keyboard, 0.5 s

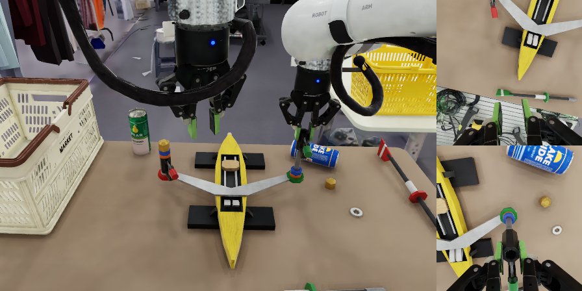R 206 408 658, 1 100 1, 100 -1 -8, 25. L -21 277 465, 0 100 0, 93 0 38, 31. Camera 585, 1 56 83, 100 -2 0

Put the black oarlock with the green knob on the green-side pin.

R> f6 w2 q16 x25
